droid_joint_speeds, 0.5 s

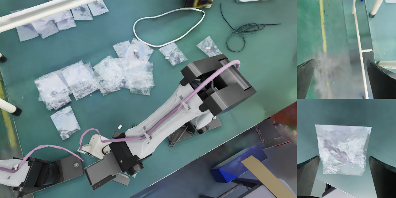R joints 102 92 50 -39 12 50, -48 3 25, 16 19 -97, 77 -64 0, 86. L joints 60 94 106 -64 46 44, 276 534 320, 84 2 -54, 1 -100 -2, 87. Camera -113 -37 709, 36 -14 -92, -33 -94 1

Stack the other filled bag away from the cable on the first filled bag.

[-0.31, 0.16, 0.43, -0.36, 0.01, 0.02, 0.00, 0.00, 0.00, 0.00, 0.00, 0.00, 0.00, 0.00]
